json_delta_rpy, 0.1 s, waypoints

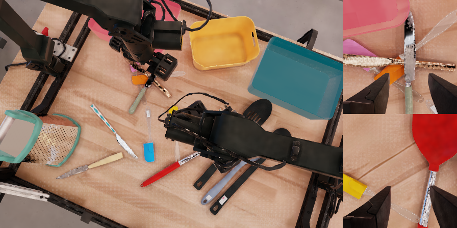R -29 -65 99, 10 3 -100, -53 -85 -7, 35. L 98 163 101, 5 -4 -100, -19 -98 3, 36. Camera -102 6 700, 15 6 -99, 39 -92 0

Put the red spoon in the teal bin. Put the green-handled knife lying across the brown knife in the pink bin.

{"right": {"position": {"x": -4.2, "y": 7.8, "z": -5.5}, "rotation": {"roll": -2.5, "pitch": 5.9, "yaw": -5.5}, "grip": 0.42}, "left": {"position": {"x": 2.7, "y": -3.4, "z": -5.4}, "rotation": {"roll": 3.4, "pitch": 3.6, "yaw": 2.5}, "grip": 0.44}}
